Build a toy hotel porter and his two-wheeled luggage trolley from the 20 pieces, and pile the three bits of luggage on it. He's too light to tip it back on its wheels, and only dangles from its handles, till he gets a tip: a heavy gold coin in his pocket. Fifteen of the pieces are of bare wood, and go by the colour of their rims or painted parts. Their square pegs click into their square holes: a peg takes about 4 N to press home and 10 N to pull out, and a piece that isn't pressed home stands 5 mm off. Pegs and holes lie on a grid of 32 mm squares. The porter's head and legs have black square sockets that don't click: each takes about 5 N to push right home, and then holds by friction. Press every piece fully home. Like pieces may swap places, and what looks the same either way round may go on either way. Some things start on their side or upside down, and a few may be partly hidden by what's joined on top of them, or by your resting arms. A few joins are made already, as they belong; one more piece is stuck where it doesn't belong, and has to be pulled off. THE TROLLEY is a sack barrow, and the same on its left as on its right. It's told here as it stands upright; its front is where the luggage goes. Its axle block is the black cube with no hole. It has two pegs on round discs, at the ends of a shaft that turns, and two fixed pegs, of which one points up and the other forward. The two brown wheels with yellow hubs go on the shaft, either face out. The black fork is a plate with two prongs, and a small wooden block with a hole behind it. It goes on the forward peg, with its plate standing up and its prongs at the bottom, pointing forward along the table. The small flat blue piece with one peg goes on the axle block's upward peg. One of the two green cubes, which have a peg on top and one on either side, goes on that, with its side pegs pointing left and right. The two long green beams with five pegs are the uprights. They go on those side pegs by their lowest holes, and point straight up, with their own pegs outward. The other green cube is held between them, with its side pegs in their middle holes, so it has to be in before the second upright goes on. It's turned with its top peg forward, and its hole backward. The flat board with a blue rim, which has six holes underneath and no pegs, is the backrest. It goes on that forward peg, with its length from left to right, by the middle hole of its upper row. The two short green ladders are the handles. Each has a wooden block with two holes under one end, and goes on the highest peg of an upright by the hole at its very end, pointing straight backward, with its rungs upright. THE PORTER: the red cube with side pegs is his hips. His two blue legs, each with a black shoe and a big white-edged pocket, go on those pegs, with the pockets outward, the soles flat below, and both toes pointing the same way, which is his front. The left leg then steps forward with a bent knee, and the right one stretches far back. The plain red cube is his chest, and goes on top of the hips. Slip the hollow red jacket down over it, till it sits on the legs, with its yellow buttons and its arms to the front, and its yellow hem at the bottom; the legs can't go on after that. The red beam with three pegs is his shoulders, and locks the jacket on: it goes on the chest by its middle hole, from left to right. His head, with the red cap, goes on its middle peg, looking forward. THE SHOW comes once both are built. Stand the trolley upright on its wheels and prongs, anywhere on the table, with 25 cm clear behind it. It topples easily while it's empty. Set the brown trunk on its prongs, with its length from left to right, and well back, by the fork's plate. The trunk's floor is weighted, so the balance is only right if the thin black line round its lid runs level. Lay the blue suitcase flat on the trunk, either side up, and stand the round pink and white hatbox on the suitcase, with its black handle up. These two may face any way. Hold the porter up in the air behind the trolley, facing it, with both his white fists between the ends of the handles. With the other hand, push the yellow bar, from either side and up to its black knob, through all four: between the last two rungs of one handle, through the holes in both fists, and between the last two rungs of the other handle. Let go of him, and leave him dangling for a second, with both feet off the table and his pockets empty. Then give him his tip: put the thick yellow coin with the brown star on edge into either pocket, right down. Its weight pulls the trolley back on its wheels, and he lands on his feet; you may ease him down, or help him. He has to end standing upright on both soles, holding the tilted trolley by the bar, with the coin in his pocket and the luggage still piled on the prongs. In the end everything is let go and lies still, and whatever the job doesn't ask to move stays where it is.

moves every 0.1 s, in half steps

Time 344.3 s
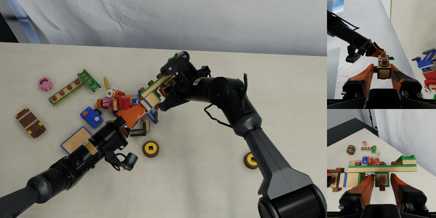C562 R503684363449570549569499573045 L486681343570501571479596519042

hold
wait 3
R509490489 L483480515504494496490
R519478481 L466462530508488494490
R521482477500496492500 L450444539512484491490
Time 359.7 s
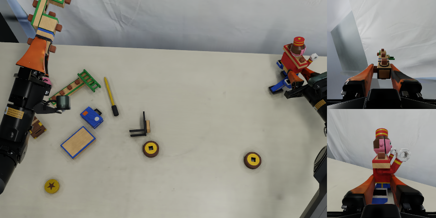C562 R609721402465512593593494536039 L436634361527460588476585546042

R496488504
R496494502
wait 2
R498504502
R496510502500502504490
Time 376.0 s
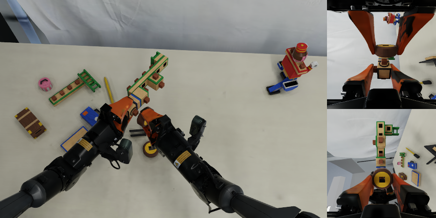C562 R486682340437509577503600491051 L479680347559509580495600493042

R490492501
R494496500
hold
hold
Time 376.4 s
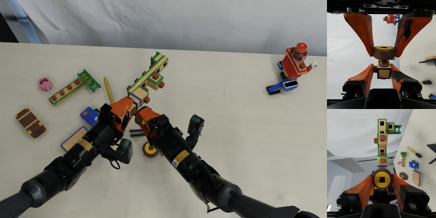C562 R485681340437508577503600492051 L479680347559509580495600493042

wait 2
R496500498504502498490
R492500496506506494490
R492500498506506496490
R494496502506504498490
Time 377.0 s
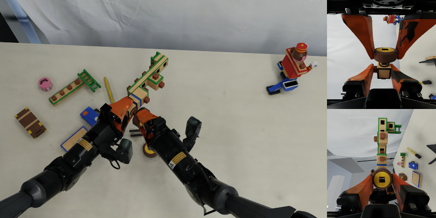C562 R484682339438508578505600493051 L479680347559509580495600493043

R498498502
R500496502
R500494500
R500494500
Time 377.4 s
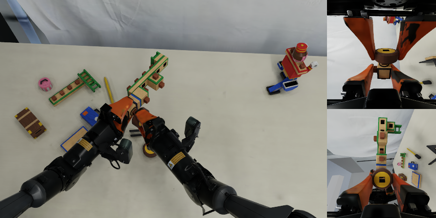C562 R484682339439508579506600494051 L479680347559509580495600493043

R500494500
R502494500
hold
hold
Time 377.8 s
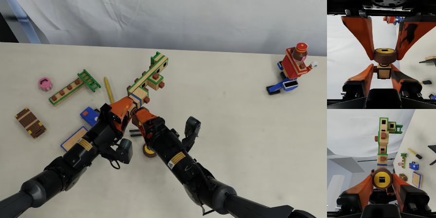C562 R484681340439507579505600495051 L479680347559509580495600493043

hold
R502498502
R502498502
R504498502
R504498504
R504498504
R502498502
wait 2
R502498502498500500490
R502498502496500502490
R500498502
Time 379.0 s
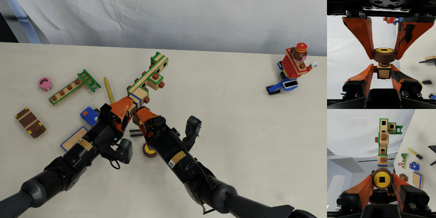C562 R484681340439507579504600494051 L479680347559509580495600493043

R498500502
R496500500
R494500500
R492502502
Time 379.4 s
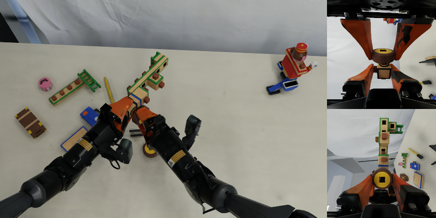C562 R484680340439507579504600494051 L479680347559509580495600493043

R490502505
R492506502
R494508500
R494510500
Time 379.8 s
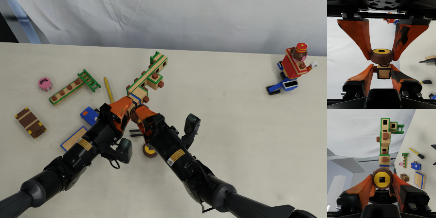C562 R483680341439506579503600494051 L479680347558509581495600493043

R494510500
R494510500
R496508500
R498506500
R498506500
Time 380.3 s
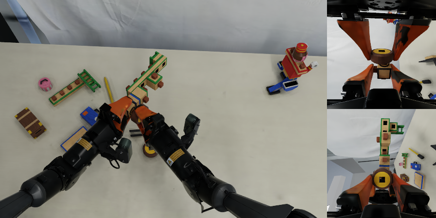C562 R483680341439507579504600494051 L478680347558509581495600492043

R500506500 L502498498
R500504500 L502498498
L502498498
L502498498
R506502498 L502496498
R512502493 L502498498
R514502493
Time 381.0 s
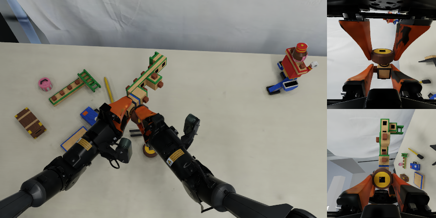C562 R483681341439507579504600494051 L478680347558509581495600492043

R513502489
R513498487
R511496489 L498496502
R510494491 L496496502
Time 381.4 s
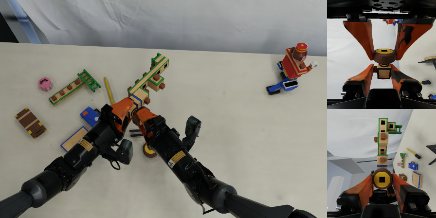C562 R484682340439509579505600493051 L479681347559509580495600492043

R504494494 L496496504
R502492496 L496498504
R502492496 L496498504
R502492494 L496498502
R502492496 L496498502
R502492496 L496498502
R502492496 L496498502
R502492496
R502492496
R502494496
R502498496
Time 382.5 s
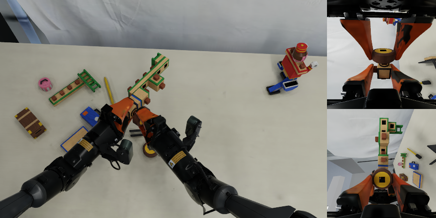C562 R484681340439508579504600493051 L479680347559509580495600492043

hold
hold
hold
hold
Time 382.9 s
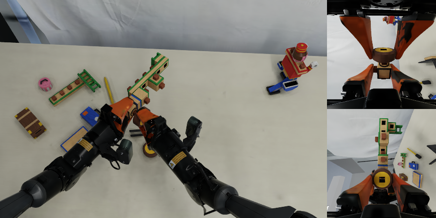C562 R484681339439508579504600493051 L479680347559509580495600492043

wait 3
R498502500
R498504500
hold
R498504500
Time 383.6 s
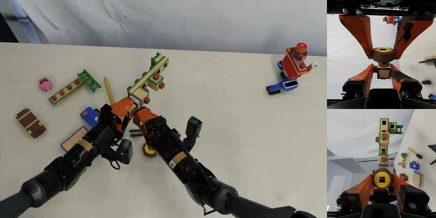C562 R484681339439507579504600494051 L479680347559509580495600492043

R498506502
R500506502
R500506502
R500506502
R500504502
R500504502
hold
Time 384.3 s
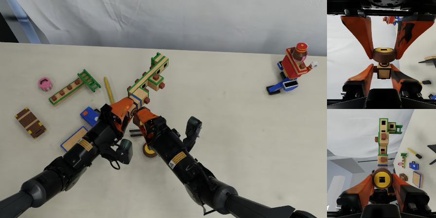C562 R484681340439507579504600494051 L479680347559509580495600492043

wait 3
R500502500498500502490
R498504500
R498504500496500502490
hold
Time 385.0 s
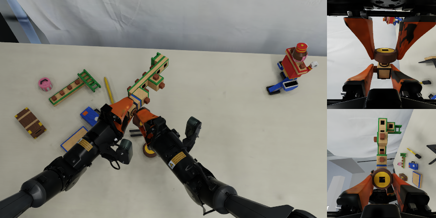C562 R484682340439508579504600493051 L479680347559509580495600492043

hold
hold
hold
hold
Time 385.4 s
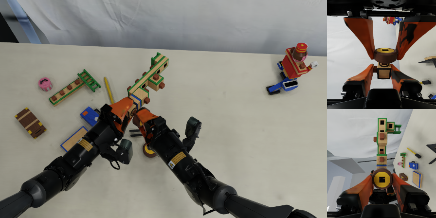C562 R484682340439508579503600493051 L479680347559509580495600492043

R498500500
R498498498
R498500500
R496498502
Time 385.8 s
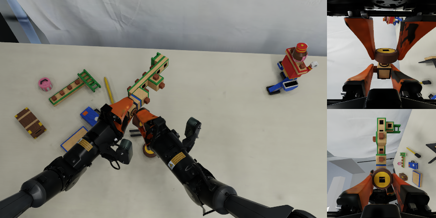C562 R484682339439508579503600492051 L479680347559509580495600492043

R496496502
R494496504
R492496506
R490498507
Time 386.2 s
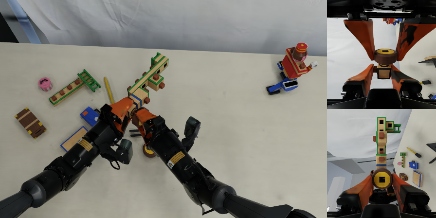C562 R483682340439508579503600492051 L479680347559509580495600492043

R492498504
R494498504
R496498502
R496498502
R496498502
R496498502
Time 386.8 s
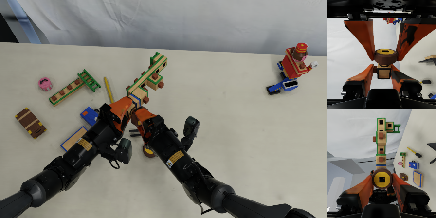C562 R483682340439508579502600491051 L479680347558509581495600492043

hold
hold
hold
L504500498
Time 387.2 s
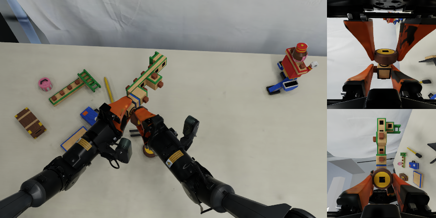C562 R483682340439508579503600492051 L478680347558509581495600492043

L504500498
L504500498
L504500498
L504500498
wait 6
R506500498
R512500493
R514500493
R513500489
R515498489
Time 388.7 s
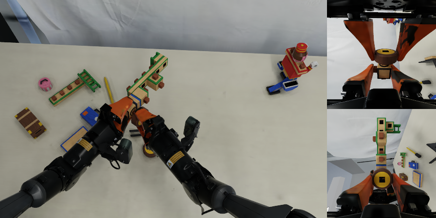C562 R483682340439509579503600491051 L479680347559509580495600492043

R512498491
R510498493 L496500504
R506500496 L494500504
R502500496 L494500504
R504500496 L494502504
R504498496 L494500504
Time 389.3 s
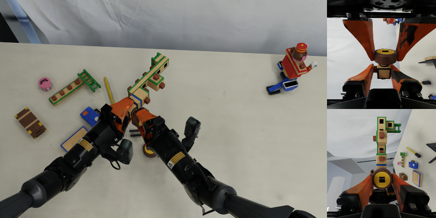C562 R483682339439509579503600492051 L479680347559509580495600492043

R504498498 L496500504
R504500498 L496500502
R504500498
R504498496
R504498496
R504500498
R504500498
R502500498
hold
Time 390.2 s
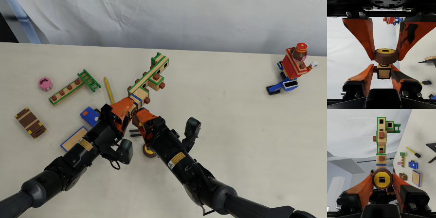C562 R484682339439509578503600492051 L479680347559509580495600493043

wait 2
R504498500
R506496502
R506496504
R504498506
R504500506
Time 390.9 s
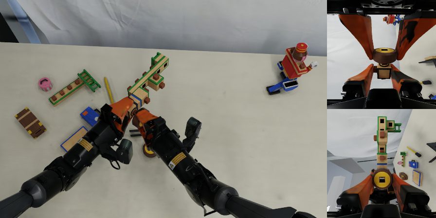C562 R484681339438508578503600492051 L479680347559509580495600493043

R504500506
R504500506
R504500506
R504500504
hold
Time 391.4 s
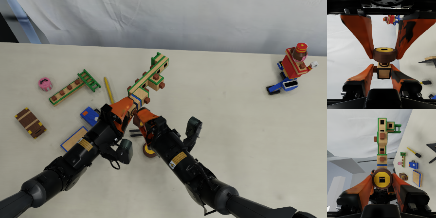C562 R484681339438508578503600492051 L479680347559509580495600492043

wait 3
R498500502504500498490
R496500504508500496490
R494500502508500496490
R492500502506498498490
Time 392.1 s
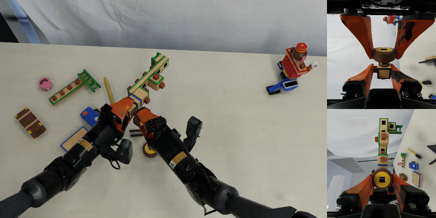C562 R484681339439508579505600494051 L479680347559509580495600492043

R492502504
R490502505
R490500507
R488496509
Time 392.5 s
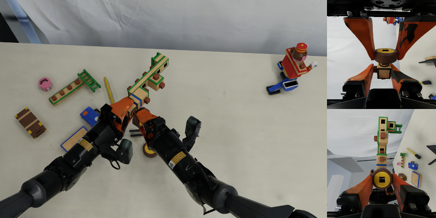C562 R484682340438508578506600494051 L479680347559509580495600492043

R490496507
R492496506
R492498504
R494498504
R494498504
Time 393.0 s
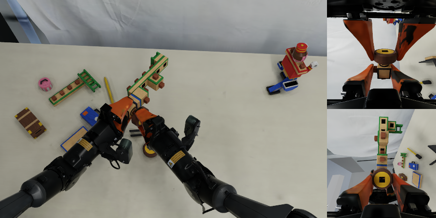C562 R483682340438508578505600494051 L479680347559509580495600492043

R494498502
R494498502
R496498500
hold
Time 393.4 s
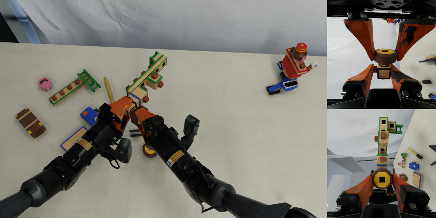C562 R483682340438507578505600495051 L478680347558509581495600492043

hold
L504500498
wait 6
R506498498
R512498495
R514498493
R514498491
R515498489
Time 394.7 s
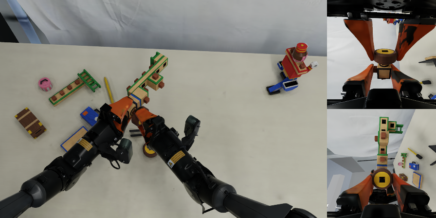C562 R483682340438507578505600495051 L479680347559509580496600492043

R514498491
R512500493 L496500502
R506500496 L494500504
R504502496 L494500504
R504502496 L494500504
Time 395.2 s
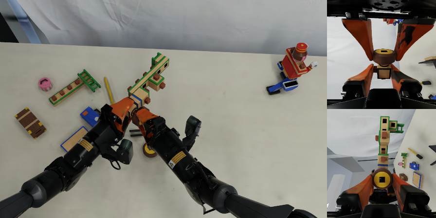C562 R484681340438507578505600496051 L479680347559509580495600492043

R504502496 L496500502
R504502496
R504502496
R504502496
R504502498
R502502498
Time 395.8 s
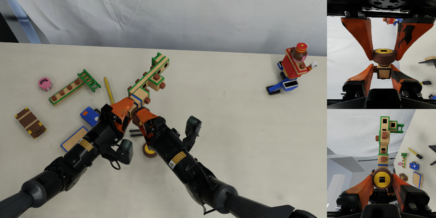C562 R484681339438507578505600495051 L479680347559509580495600492043

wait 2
R502502500
R504500502
R502500502
R502500504
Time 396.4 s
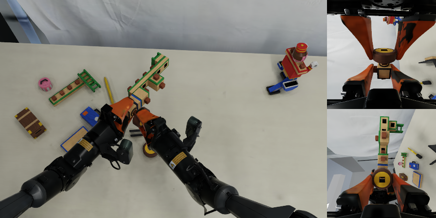C562 R484681339438507578505600495051 L479680347559509580495600493043

R500500504
R496500504
R494502506
R492502508
R492500508
R492500506
R494500506
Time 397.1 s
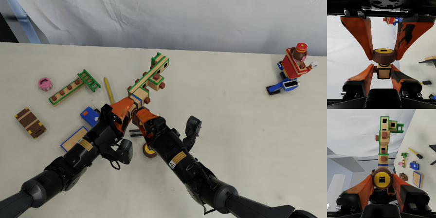C562 R484681339438506578505600495051 L479680347559509580495600493043

R494502506
R494502506
R494502506
R496502504
R496504502
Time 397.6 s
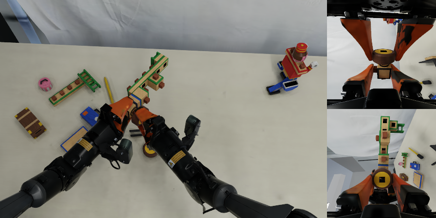C562 R483681340438506578505600496051 L479680347559509580495600492043

R498504502
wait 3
R506502496
R510500493
R514500491
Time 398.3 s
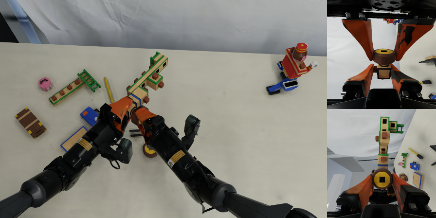C562 R483681340438506578505600496051 L479680347559509581495600492043

R515502489
R517502489
R514500493
R512498495
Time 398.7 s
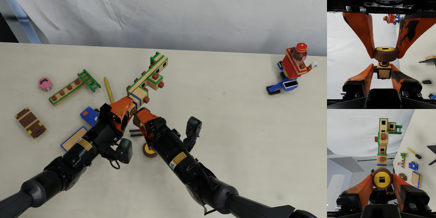C562 R484682339438507578505600495051 L479680347559509581495600492042

R506498498
R504498498
R504498498
R504496498
R504496498
R504498498
R504498498
R504498498
R504498498
R504498498
R502498498
R502496500
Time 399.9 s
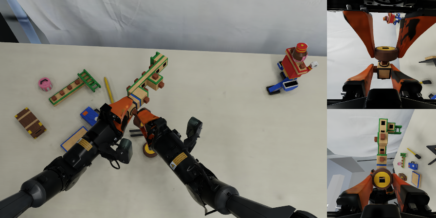C562 R485682339438507578505600495051 L479680347559509581495600492042

hold
hold
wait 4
R502500500506500494490
R504498500513500489490
